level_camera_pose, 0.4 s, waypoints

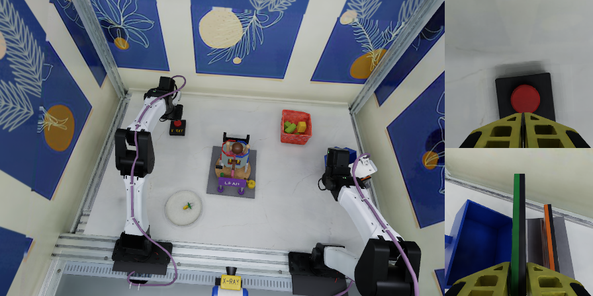R 490 799 386, 72 57 40, 38 16 -91, 10. L -192 859 685, 6 91 42, 99 0 -12, 0. Camera 946, 2 85 52, 100 -2 0
R622700346572557540538516409010 L452715421506591542599500488000

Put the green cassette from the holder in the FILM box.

R623702347572559537538512408000 L452715421506591542599500487000
